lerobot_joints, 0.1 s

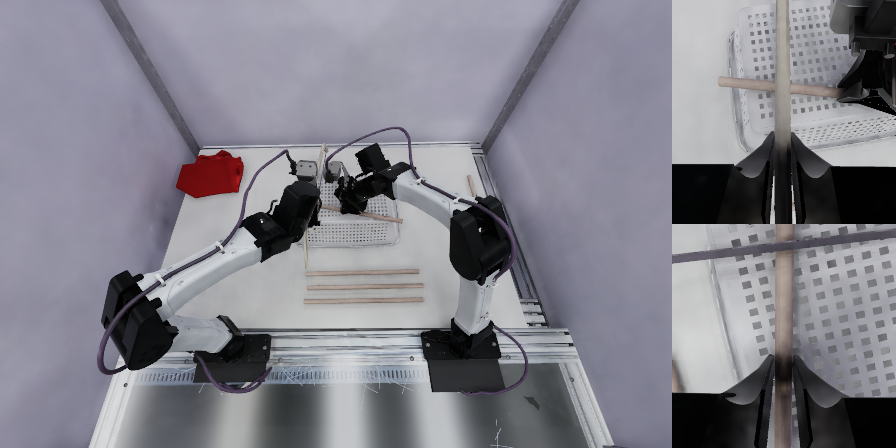R joints 31 113 89 -33 -30 -36, 379 -2 124, 17 68 -71, 97 -24 0, 14. L joints -44 78 60 -19 -30 -21, 323 90 215, 85 -14 -51, -15 -99 3, 10. Camera -114 14 860, 51 1 -86, -1 -100 -2
{"right_j1.pos": 30.6, "right_j2.pos": 112.7, "right_j3.pos": 89.2, "right_j4.pos": -32.6, "right_j5.pos": -29.7, "right_j6.pos": -36.2, "right_grip.pos": 16, "left_j1.pos": -44.4, "left_j2.pos": 77.8, "left_j3.pos": 60.5, "left_j4.pos": -18.6, "left_j5.pos": -30.0, "left_j6.pos": -20.8, "left_grip.pos": 12}

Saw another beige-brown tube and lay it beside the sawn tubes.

{"right_j1.pos": 30.5, "right_j2.pos": 113.4, "right_j3.pos": 90.0, "right_j4.pos": -33.5, "right_j5.pos": -29.4, "right_j6.pos": -36.1, "right_grip.pos": 0, "left_j1.pos": -48.1, "left_j2.pos": 66.0, "left_j3.pos": 50.9, "left_j4.pos": -24.7, "left_j5.pos": -29.3, "left_j6.pos": -20.6, "left_grip.pos": 0}
